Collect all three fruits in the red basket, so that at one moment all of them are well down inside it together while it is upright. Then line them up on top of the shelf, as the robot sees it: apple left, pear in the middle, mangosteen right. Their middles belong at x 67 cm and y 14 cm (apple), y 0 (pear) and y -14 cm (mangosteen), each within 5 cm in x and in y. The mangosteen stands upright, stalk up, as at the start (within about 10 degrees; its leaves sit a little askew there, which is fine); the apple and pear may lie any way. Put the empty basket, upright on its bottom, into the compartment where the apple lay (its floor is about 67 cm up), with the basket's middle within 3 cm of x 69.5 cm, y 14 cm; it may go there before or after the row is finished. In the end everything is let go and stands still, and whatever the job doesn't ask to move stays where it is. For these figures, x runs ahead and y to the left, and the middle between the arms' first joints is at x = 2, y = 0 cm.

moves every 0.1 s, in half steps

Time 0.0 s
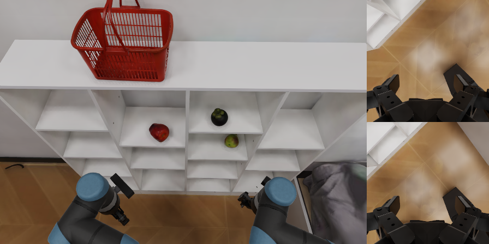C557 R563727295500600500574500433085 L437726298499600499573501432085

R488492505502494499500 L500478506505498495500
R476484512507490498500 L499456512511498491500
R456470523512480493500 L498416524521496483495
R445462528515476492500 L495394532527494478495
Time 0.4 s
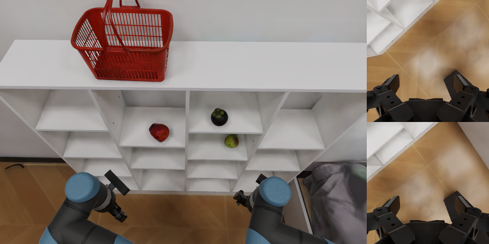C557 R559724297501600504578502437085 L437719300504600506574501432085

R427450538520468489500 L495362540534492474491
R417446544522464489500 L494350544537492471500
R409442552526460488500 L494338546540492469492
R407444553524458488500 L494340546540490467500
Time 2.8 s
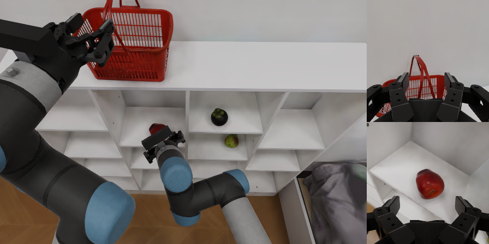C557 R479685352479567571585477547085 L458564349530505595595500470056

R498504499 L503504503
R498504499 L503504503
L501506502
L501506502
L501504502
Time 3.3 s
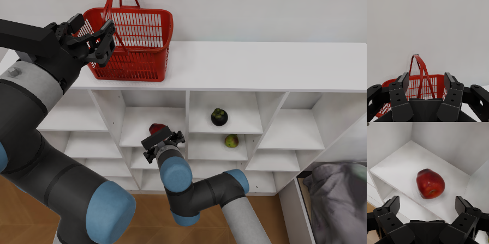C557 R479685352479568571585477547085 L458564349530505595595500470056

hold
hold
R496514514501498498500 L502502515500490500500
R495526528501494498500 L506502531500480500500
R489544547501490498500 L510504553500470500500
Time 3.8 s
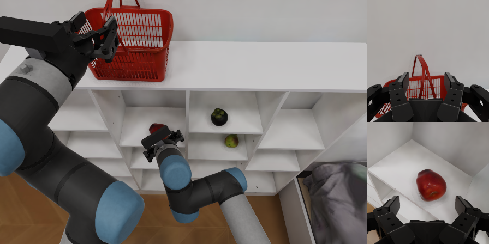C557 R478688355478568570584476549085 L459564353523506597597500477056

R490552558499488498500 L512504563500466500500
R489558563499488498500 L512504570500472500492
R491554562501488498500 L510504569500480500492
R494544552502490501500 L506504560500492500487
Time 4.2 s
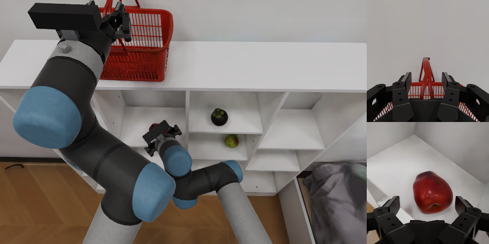C557 R475699365473568568579476556085 L461565365507506600600500493048

R496534545501492502500 L505504551500498500494
R499522533499494502500 L501502535500500500492
R501516527 L500502529
R502506517500498500460 L500500516500500500460
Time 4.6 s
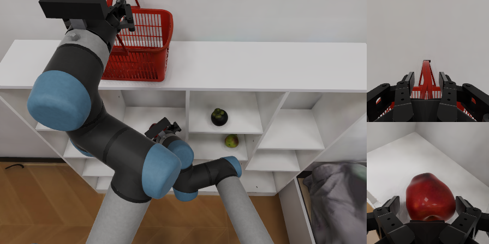C557 R474703370470569566577477559085 L461566371506505600600500494039

R503502511501500502460 L501500511500500500460
R503496505502500501460 L501500502500500500461
R505498504502500501460 L499502502500500500475
R505498504500500500460 L499502502500500500485
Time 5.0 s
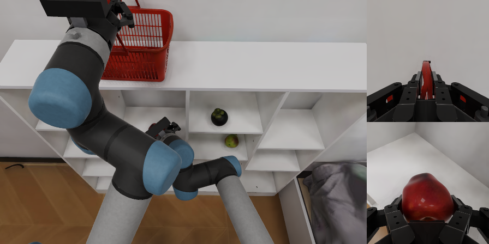C557 R474704371469568566577477560065 L461565372506505600600500494015

R503498503500500500460 L499502502500500500485
R501498502500502500460 L499502502500500500485
L501502502
hold
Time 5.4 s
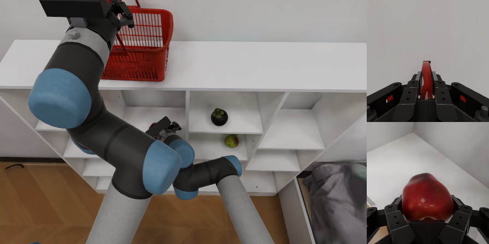C557 R475703372470568567577477559064 L461565372506505600600500494015

hold
hold
R501482488 L500486494
R502462476499502498490 L499468487
R508442455 L492466469500508500490
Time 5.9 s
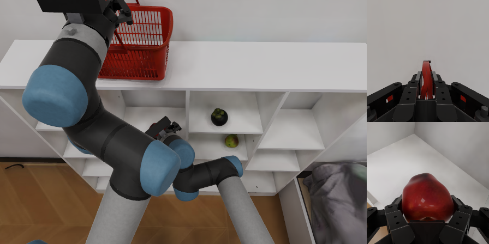C557 R475700369470569566577477559064 L461562370507505600600500493015

R511434443501502496490 L486476453500514500490
R520434427500500500490 L469488417500526500490
R527438418 L458492389500534500490
R538442400498496506490 L451494362500544500490
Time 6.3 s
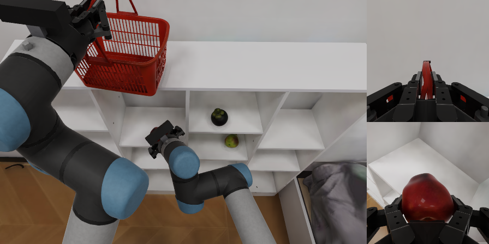C557 R479689356471569566577477559064 L456561356524506597597500476015

R543442387500492506490 L452492350502548499490
R549444373500490508490 L460494344502550499490
R551444367500488508490 L465496341502552499490
R552446363499488510490 L477504359502548501490
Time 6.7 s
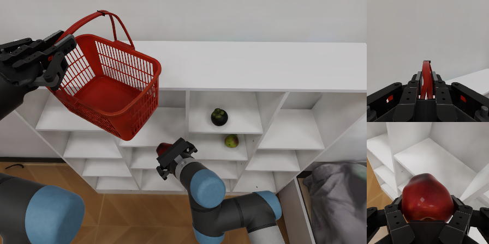C557 R486680336464568564575480563064 L450561332550506586586500450015

R550448362502486509490 L482512375502542501490
R547452359502486509490 L493534405500532500490
R545456359502484509490 L496546422500524500490
R538462369500484506490 L502576449502516501490
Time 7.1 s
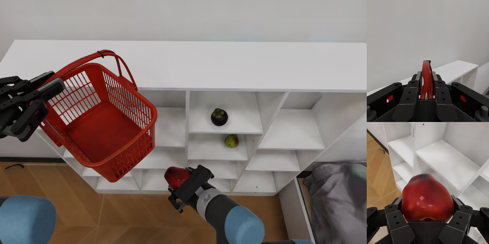C557 R496671308453565559569485571064 L448569313570506572572499430015

R532468384501484504490 L504596464502510501490
R523476415501488504490 L507624481
R517482438501492504490 L511636489
R508490471 L512646493
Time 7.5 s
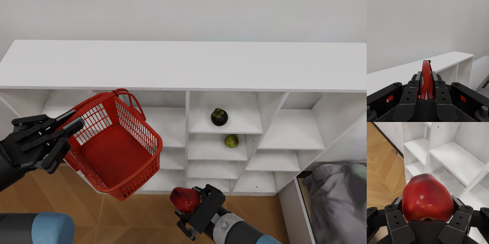C557 R500667294447564556564487576064 L449589310572507569569499428015

R503494488 L514648495
L514648495
L513648497
L514646495
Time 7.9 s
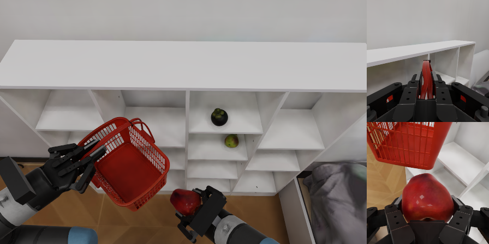C557 R500666292447564556564487576064 L452621310572507569570499428015

L513646497
L513646497
L513648497
L511634497
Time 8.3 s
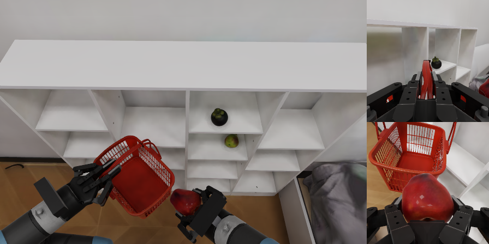C557 R500666292447564556564487576064 L454649310572507569570499428015

L511618497
L507582498
L506562500
L502526501
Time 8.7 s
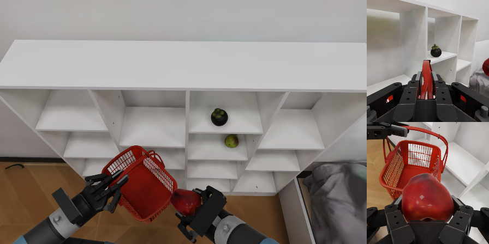C557 R500666292447564556564486576064 L455664310572506569570500428015

L502510501
hold
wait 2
R482510512501498498490
R463520521499494496490
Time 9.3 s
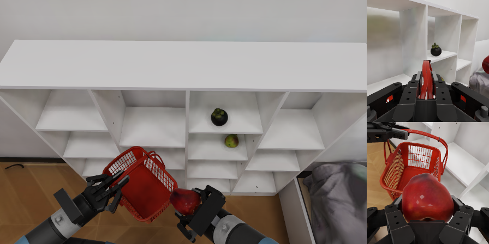C557 R499667293447564556563486576064 L456665311572506569569500428015

R430538543498486491490
R410548554499482489490
R396560563500474485490
R396564561502470486490
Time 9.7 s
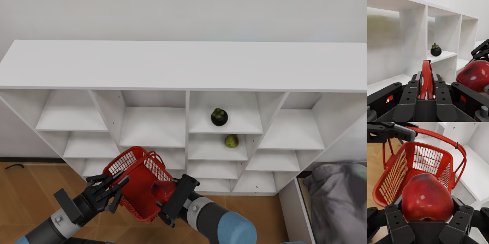C557 R485674301446567550554482582064 L456665310572506569569500428015

R396578561502462484490
R397590559504458485490
R410596550508458488490
R422594541512460493490
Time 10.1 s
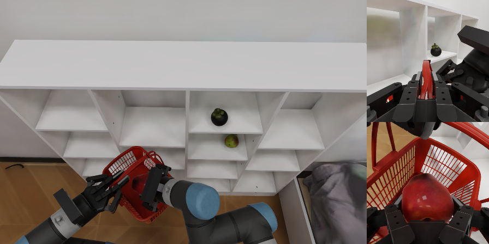C557 R465691313440571537527474593064 L456665310572506569569500428015

R439586535511474499490
R445584535510484503490
R456570532503502505490
R462560531501512504490
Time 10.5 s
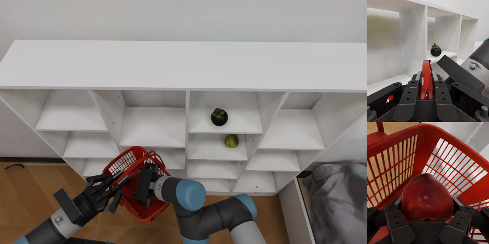C557 R456704320436568537521470593064 L456665310572506569569500428015

R469546529497522503490
R471544529497524503490
R475534522498522501490
R481528518498520501490
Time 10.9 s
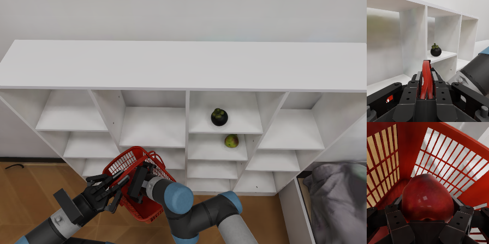C557 R452709325440567544534471589064 L456665310572506569569500428015

R488518507498510499515
R493512502498504499515
R496508499500500500515
R496506499500500500511
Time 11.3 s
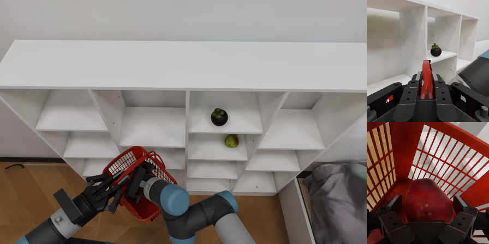C557 R451711326442567547538471588079 L456665310572506569569500428015

R497506497
R497508497
R498506499
hold
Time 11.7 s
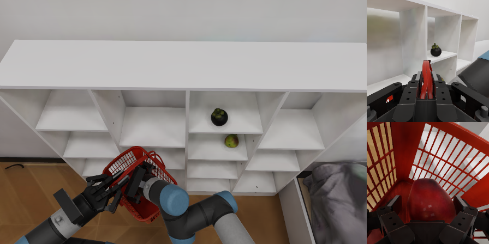C557 R450711326442567547538471588079 L456665310572506569569500428015

hold
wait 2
R507490489500492500500
R514478479499484502500
R522464471499478502500
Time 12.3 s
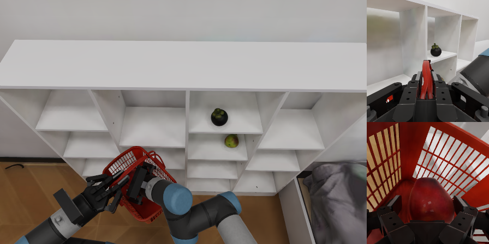C557 R451710324440567544534472590079 L456665310572506569569500428015

R525460470501478502500
R530450467502480501500
R532442465502482499500
R543428464499496496500
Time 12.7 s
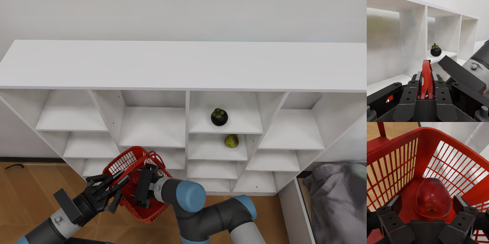C557 R456703318435567536522472593079 L456665310572506569569500428015

R549422466498508493500
R572416472495536495500
R589418477495556496500
R606428492493566504500
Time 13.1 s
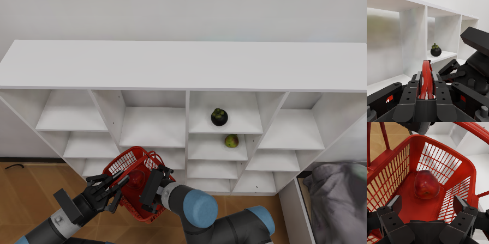C557 R470688312447571547542474587079 L456665310572506569569500428015

R610440501490560508500
R602462513485556517500
R589476516480556521500
R577492523472568536500
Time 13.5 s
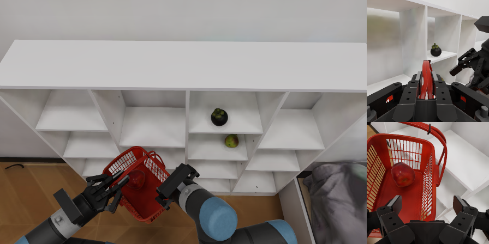C557 R488682315458571556573489568079 L456665310572506569569500428015

R570496523465580544500
R568504525464592555500
R565508526466596557500
R562514530469600560500
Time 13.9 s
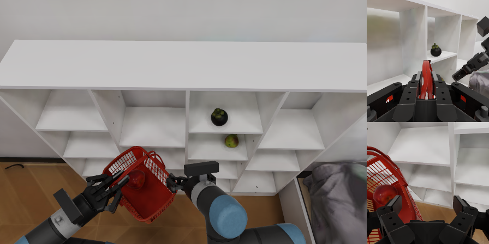C557 R499683319468572561595529515079 L456665310572506569569500428015

R562518531472602559500
R559526533477602560500
R561530535481602561500
R558534539487602563505
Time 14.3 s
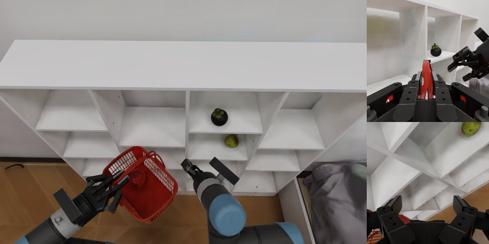C557 R510688325482572567565560453079 L456665310572506569569500428015

R557536541489602561505
R553540541495602563506
R551542541499602564500
R549544542503600565500
